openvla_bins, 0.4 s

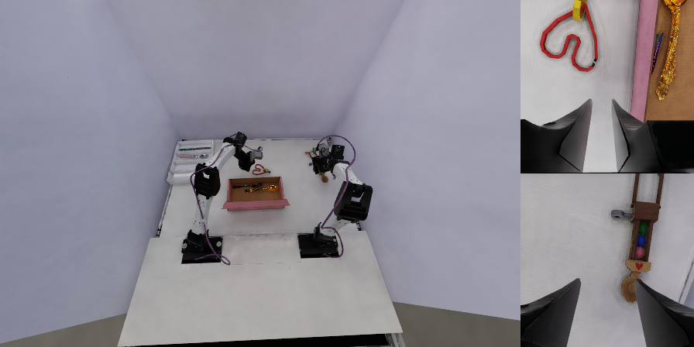R 358 -36 1023, -16 -15 98, 95 -31 10, 63. L -72 -32 1047, 53 46 71, 7 81 -58, 22. Camera 957, 1 -54 -84

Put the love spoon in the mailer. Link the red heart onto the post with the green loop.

158 139 140 134 135 144 171 139 128 131 127 129 128 64
